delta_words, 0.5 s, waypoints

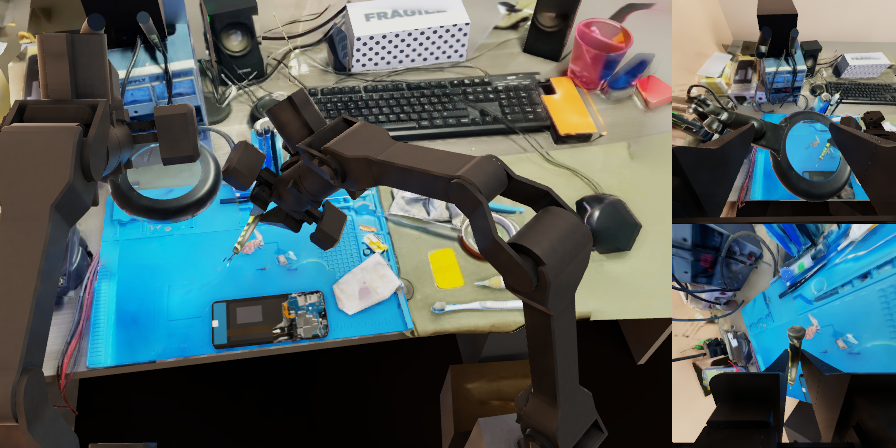R -107 757 582, -59 78 20, 75 62 -21, 10. L -244 557 538, -10 66 74, 99 -2 14, 86. Camera 859, 0 80 60, 100 0 0

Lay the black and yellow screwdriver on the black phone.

R right 13 down 33 near 68 tipnear 23 cw 18 tipright 8 close 10 L right 0 tipaway 0
